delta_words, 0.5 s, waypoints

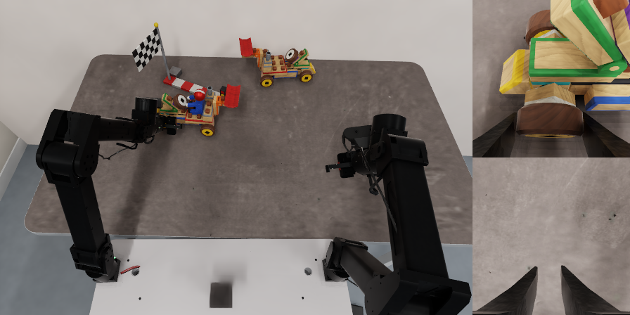R 301 662 375, -5 91 42, 99 -1 14, 19. L -251 808 630, 7 72 69, 99 0 -10, 51. Camera 836, 1 86 52, 100 -1 0

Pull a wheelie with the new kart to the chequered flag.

R right 0 tipaway 0 close 1 L right 27 up 7 away 37 tipaway 1 cw 14 tipright 1 close 41
